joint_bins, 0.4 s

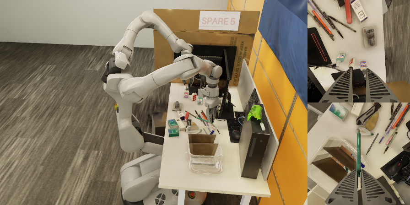R joints 47 -23 -138 -100 41 -23 63, 254 -151 197, 4 -14 -99, 88 48 -3, 9. L joints -60 37 156 -117 -23 22 -57, 252 319 195, 18 29 -94, -86 52 -1, 37. Base. Camera -363 -1379 1245, 17 81 -56, 98 -20 0

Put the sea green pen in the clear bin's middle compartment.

159 121 99 89 109 144 118 0 128 128 128 128 128 128 128 81 128 128 128
